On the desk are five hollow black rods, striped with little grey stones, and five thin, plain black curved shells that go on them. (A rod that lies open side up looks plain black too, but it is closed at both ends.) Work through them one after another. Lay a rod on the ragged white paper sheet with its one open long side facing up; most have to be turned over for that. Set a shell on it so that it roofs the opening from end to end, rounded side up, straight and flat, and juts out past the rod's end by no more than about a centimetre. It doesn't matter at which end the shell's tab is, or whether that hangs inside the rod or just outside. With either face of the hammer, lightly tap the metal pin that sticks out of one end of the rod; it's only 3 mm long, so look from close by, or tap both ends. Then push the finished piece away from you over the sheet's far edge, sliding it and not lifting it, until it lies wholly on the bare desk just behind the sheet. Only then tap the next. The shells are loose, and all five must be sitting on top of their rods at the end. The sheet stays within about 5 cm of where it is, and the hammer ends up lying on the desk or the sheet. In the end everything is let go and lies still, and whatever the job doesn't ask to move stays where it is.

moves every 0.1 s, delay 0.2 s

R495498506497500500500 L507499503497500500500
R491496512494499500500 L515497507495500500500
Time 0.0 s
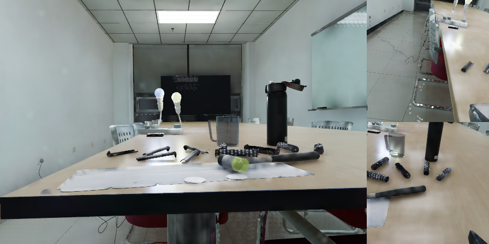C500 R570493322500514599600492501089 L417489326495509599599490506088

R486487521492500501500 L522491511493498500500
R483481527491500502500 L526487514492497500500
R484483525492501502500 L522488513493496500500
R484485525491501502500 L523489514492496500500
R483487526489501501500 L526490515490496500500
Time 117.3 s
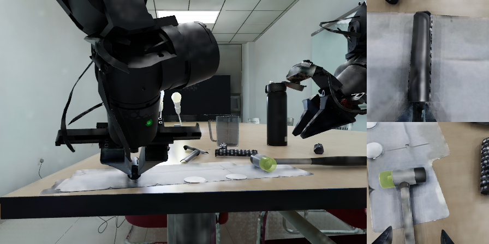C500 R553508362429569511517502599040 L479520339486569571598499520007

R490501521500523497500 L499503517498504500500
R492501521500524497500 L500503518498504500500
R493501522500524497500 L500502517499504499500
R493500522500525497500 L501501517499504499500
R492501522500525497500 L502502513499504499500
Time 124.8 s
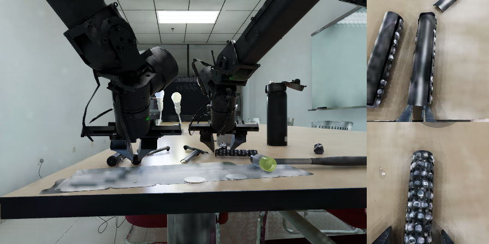C500 R526522410511576564598502481040 L474521369490570570599500514007

R506497503502502497500 L503501500
R506497503502503498500 L503501500
R506497503502503498500 L502501501
R504498503502502498500
R504498502
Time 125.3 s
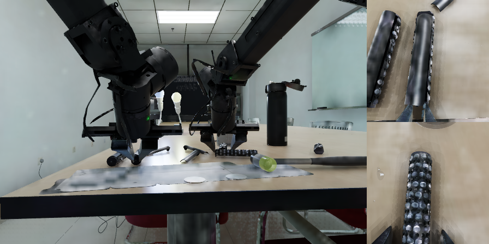C500 R527522410512575565598501481040 L474521369490571570599500514007

R503498502 L502500500
R503498502
R503498502
R503499502
R503498502
R503498502
R503499502
R503499502
R503498502
R503499502501501499461
R503499502501501499461
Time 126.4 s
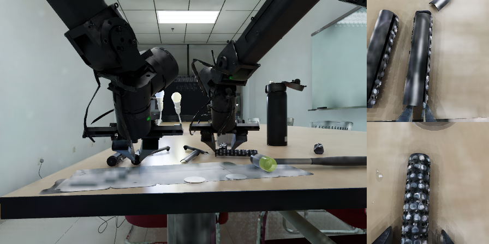C500 R527522410512575565598501481040 L475521369491571570599499513007

R503499502501501499475
R503499502501501499481
R503499502501501499481
R502499502501501499481
R501490501 L500498497
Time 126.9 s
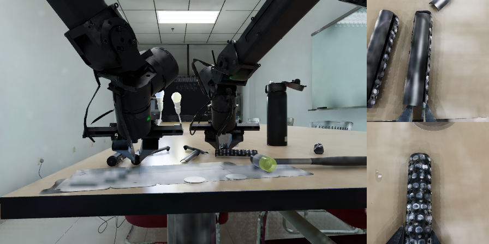C500 R527522410513575565598501480021 L475521369491571570599499513007

R500482500 L501495493
R497472495501500503490 L501484489500500498500
R494465490501499506490 L500474486500500497500
R488468485501498513490 L499473490500501491500
R485478481501497518490 L499479493500501486500
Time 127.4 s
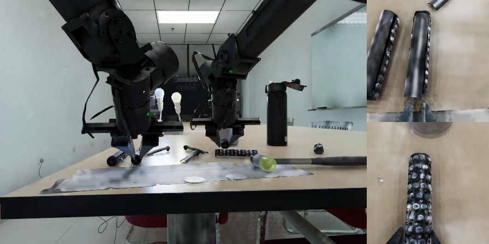C500 R527515409511575565598502480021 L475515367493570571599498512007

R483487479500496521490 L499486495500502482507
R483486481502497522490 L499487498501502479507
R483483482503497523490 L501488499501502478508
R482482483503497523490 L502487500501502477500
R482482482502496523490 L502487499501503477506
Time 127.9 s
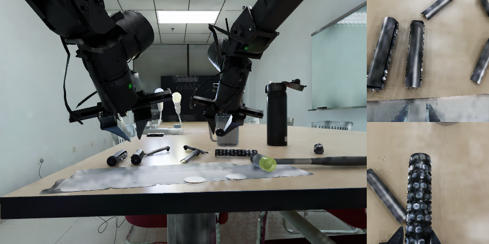C500 R521509399487575565594531484021 L474509364514570570595471510015

R482482482502496523490 L501486500502503477500
R482483481502496523490 L502486499502503477506
R482482481502496523490 L502485499502502477500
R482482481502496523490 L503484499501502477506
R482481481502496524490 L502484500502503477500
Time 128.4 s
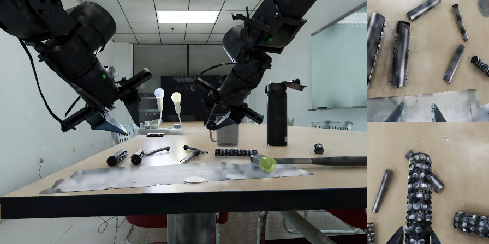C500 R515504390461565565579560488021 L474504364539560570580440507024

R482481481502496524490 L502484499502503477506
R483481480502496523490 L502484499502503476500
R483480480503496523490 L502483499502503476506
R482480480503496523490 L501483499502503476500
R482480479503495524490 L501484499501503477506
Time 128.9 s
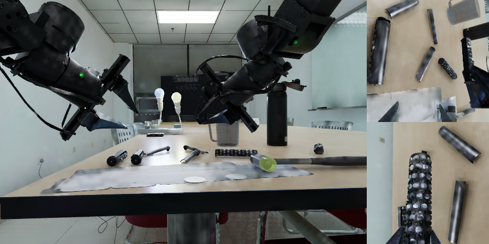C500 R508499381439547564555583492021 L473499364559542569554416505032

R482479478502495524490 L501485498501503477500
R483479478502495523490 L501485498502504477506
R483478478503495523490 L500484498502504477500
R484479478503495523490 L501483499502503478505
R484481479502495522490 L502483499502503478500
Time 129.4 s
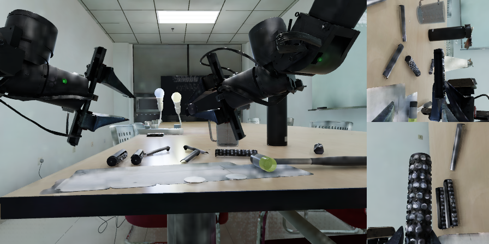C500 R501494371424522562524597496021 L473494364571518568522402503041

R488486483501496517490 L511487505501503483500
R491488487501497513490 L518489511501502487500
R495492493501498508490 L521492513501501493500
R497496496501499504490 L517495512501500497500
R498498497 L514497511
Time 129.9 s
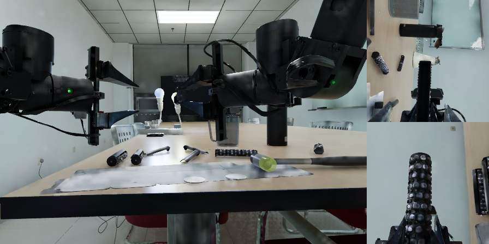C500 R496488365419502559501600498021 L478490368575500566499400501043

R498499497 L511500509
R498500497 L509502506
R499500497 L506502504
R499500497 L506501503
R499499497 L506500504
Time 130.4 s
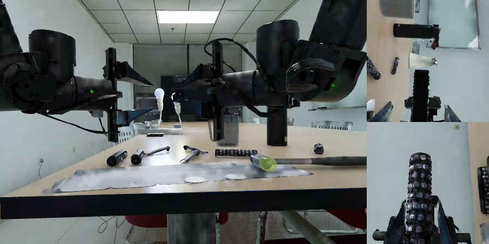C500 R496488365419501559500600499021 L483489372575499566498400500043

R499499497 L507501504
R499499497 L507501504
R499499497 L506501503
R499499497 L503501502
R499499498
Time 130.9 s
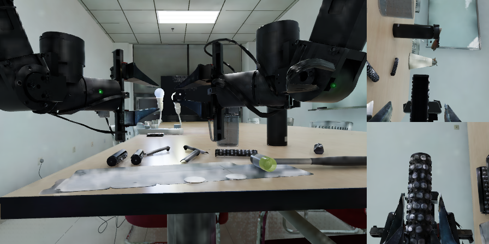C500 R496488365419501559500600499021 L486489374575499566498400500043

R499499499
hold
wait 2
L505500499
L510499499
L514499499500500499495
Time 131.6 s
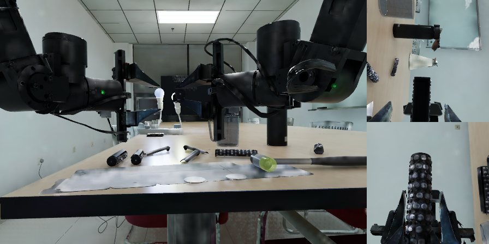C500 R496488365419500559500600499021 L487489374575499566498400501043

L514499500500500499495
L512499500
L509498500
L508500500501500500500
L507500500
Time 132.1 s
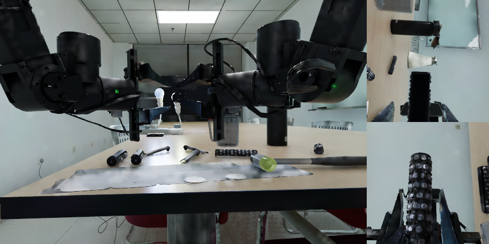C500 R496488365419500559500600499021 L493489374575498566498400500039

L507499500
L507498500
L506500500
L503500500
hold
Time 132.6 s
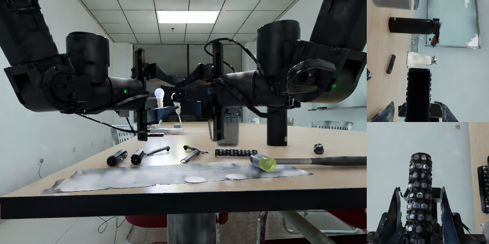C500 R496488365419500559500600499021 L496489374575498566497400500039

hold
hold
L499499500501500501461
L500499500501500501461
L500499500500500500475
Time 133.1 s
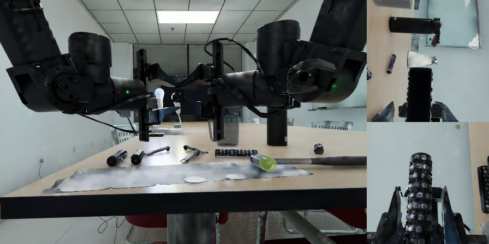C500 R496488365419500559500600499021 L497489374575498566498400500026

L500500500500500500481
L500500500500500500481
L500499500500500500481
R500499500500500500523
R500499500500500500523
R500499500500500500519
hold
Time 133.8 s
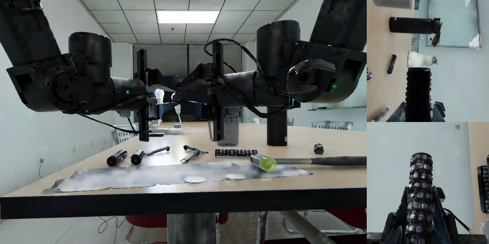C500 R496488365419500559500600499039 L497489374575499566498400500020

hold
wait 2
R507500495
R515501489
R526502485502498498500 L499501499500500502490
R532502483504497497500 L499502498500500504490
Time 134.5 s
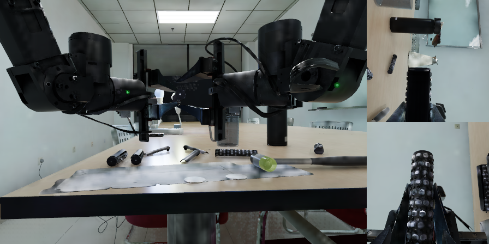C500 R498488362419501558500600498042 L497489374575499566498400500020

R522501488504498497500 L499502498500500504490
R517503494508495495500 L499507496498499509490
R517506496511491492500 L498511493497499515490
R520509498514489490500 L498514491496499519490
R519512499514489489500 L498518490495499522490
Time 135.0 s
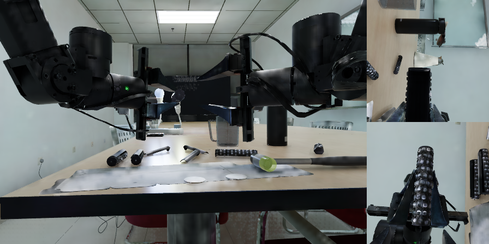C500 R508488357415501553504600506042 L496489373575505566506400501020

R517513498514488488500 L497520490495498523490
R517513498514487488500 L497519490496498523490
R518514499514487488500 L496518490496498523490
R518515499514487488500 L496518490496499523490
R518515498514488488500 L496517490495499523490
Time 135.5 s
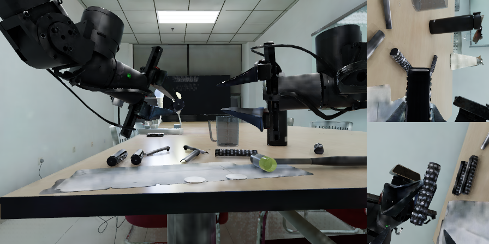C500 R518491358407505537518593533042 L495496368566535567542409507020

R519515497513488488500 L495517490495499524490
R519515497513487488500 L495517489495498524490
R519514496513487489500 L494518489496498523490
R519515494513487489500 L494517489496498523490
R519517492512487490500 L494516490495498523490
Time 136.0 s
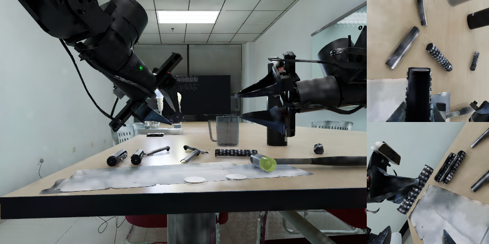C500 R527495360404517522527577557042 L494501363548559565570430512020

R519515491513486490500 L494518489495498524490
R518513490513486490500 L492520488494498524490
R519513491513487489500 L491520488495498524490
R519512492512487490500 L491518489495498524490
R519511493512487490500 L492521490496498522490
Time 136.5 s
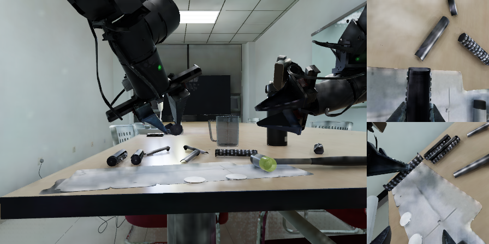C500 R535500360405530509526559576042 L493506359526574562588456516020

R519510493512487490500 L491525491496498519490
R519510494512487490500 L492530494497498513490
R520510495511487490500 L494531497498498508490
R520511495511488490500 L496525499499498504490
R519510494511488490500 L497518500
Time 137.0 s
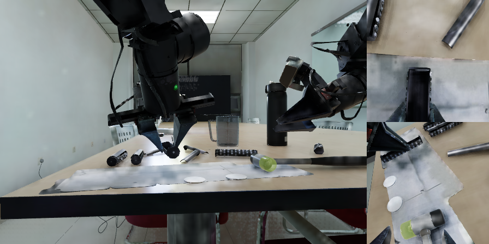C500 R546505360412548499516532594042 L491516355504581559597482518020

R519509495511488491500 L497509500
R517509495509489492500 L497505500
R512507494505492494500 L496504499
R510506494503494495500 L496504499
R508505495503494496500 L497504499
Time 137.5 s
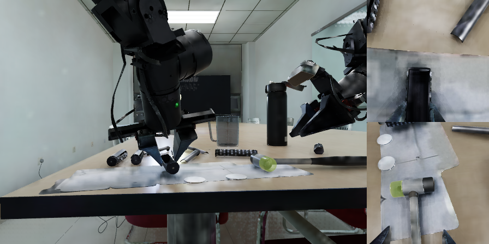C500 R554508360421562496503510599043 L491520355504581559597483518020

R508504495503495497500 L497504500
R508504495502495497500 L497504499
R506503495501497498500 L497503499
R506503495501497498500 L497504500
R506504495501496497500 L496504500
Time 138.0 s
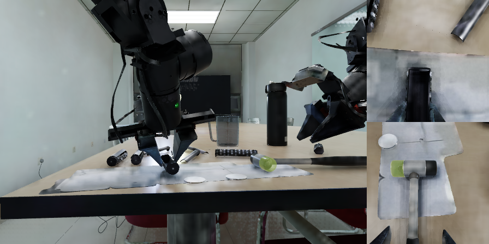C500 R557510360426567496496502600043 L491520355503581559597483518020

R505502495500497498500 L496503500
R502500495 L496503500
R500499495 L496504499
R500499495 L496504499
R500499495 L496504500
